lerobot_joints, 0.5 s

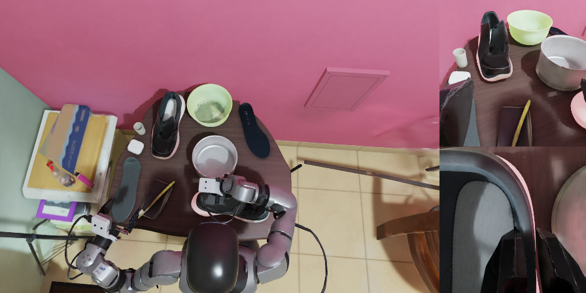R joints -70 -30 50 -21 43 82 26, 241 23 100, 7 44 -90, 100 -7 4, 11. L joints 13 45 95 -44 -39 82 -76, 164 284 272, 89 -36 -26, -36 -93 6, 80. Camera 51 -5 1140, 33 0 -94, 0 -100 0
{"right_j1.pos": -70.5, "right_j2.pos": -30.1, "right_j3.pos": 49.8, "right_j4.pos": -20.8, "right_j5.pos": 43.5, "right_j6.pos": 81.8, "right_j7.pos": 25.9, "right_grip.pos": 13, "left_j1.pos": 13.5, "left_j2.pos": 45.3, "left_j3.pos": 95.1, "left_j4.pos": -43.5, "left_j5.pos": -38.7, "left_j6.pos": 81.7, "left_j7.pos": -76.4, "left_grip.pos": 100}

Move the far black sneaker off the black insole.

{"right_j1.pos": -70.6, "right_j2.pos": -30.2, "right_j3.pos": 49.0, "right_j4.pos": -21.5, "right_j5.pos": 43.6, "right_j6.pos": 82.2, "right_j7.pos": 25.1, "right_grip.pos": 0, "left_j1.pos": 13.5, "left_j2.pos": 45.3, "left_j3.pos": 95.1, "left_j4.pos": -43.5, "left_j5.pos": -38.7, "left_j6.pos": 81.7, "left_j7.pos": -76.4, "left_grip.pos": 100}
